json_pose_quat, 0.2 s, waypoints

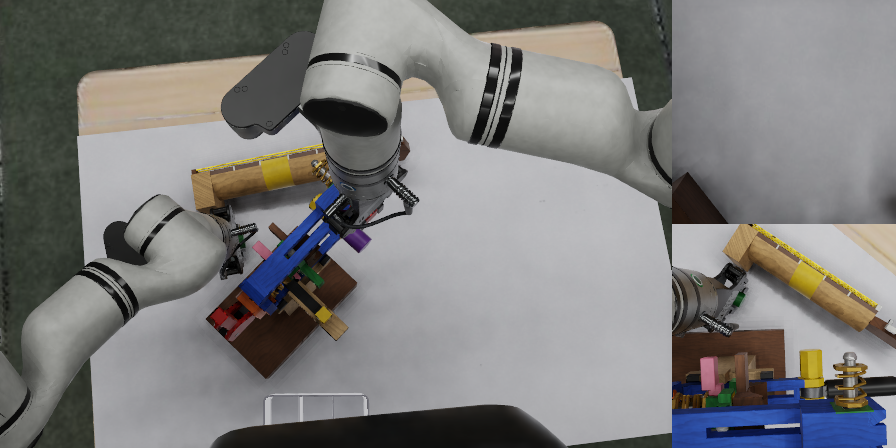R 300 -34 276, -5 -4 -100, 63 -77 0, 18. L 330 131 23, 15 -7 -99, 99 8 14, 31. Camera 147 14 1018, 19 -2 -98, -11 -99 0
{"right": {"position": [0.300, -0.034, 0.276], "rotation": [0.012, 0.941, 0.336, -0.033], "gripper": 0.018}, "left": {"position": [0.330, 0.131, 0.023], "rotation": [0.076, 0.677, 0.732, 0.026], "gripper": 0.031}}

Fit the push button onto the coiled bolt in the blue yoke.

{"right": {"rotation": [0.012, 0.941, 0.337, -0.036], "gripper": 0.000}, "left": {"position": [0.331, 0.129, 0.018], "rotation": [0.078, 0.677, 0.731, 0.024]}}
